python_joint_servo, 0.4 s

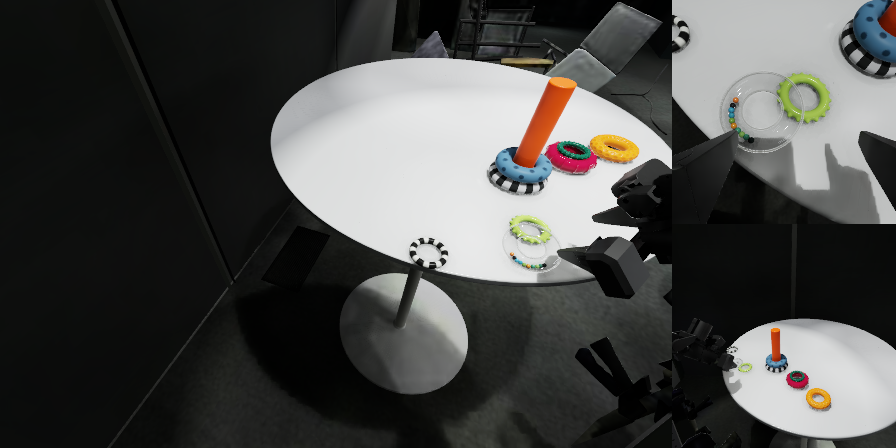R joints 16 97 44 6 9 -3, 398 84 65, 68 3 -73, 20 -97 15, 86. Camera 275 527 407, 63 -29 -72, -43 -90 -1
arm.servo_j([0.275, 1.701, 0.760, 0.099, 0.158, -0.052])
arm.gripper.move(0.086)

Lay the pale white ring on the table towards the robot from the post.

arm.servo_j([0.384, 1.679, 0.707, 0.144, 0.207, -0.039])
